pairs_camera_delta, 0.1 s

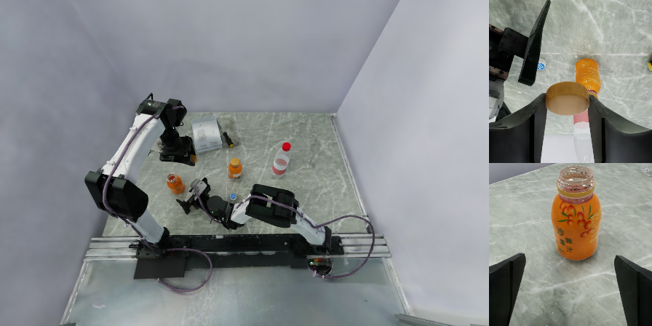R -247 123 840, -83 -49 28, 56 -69 46, 88. L -206 -16 756, 0 52 85, -4 -85 52, 39. Camera 855, 2 -52 -85

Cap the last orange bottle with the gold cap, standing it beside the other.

R: position x=-4 y=+2 z=+12 rotation rx=+0.5 ry=+0.7 rz=-1.1 grip=+1 | L: position x=-4 y=+1 z=-4 rotation rx=-0.8 ry=-0.9 rz=-0.6 grip=-16
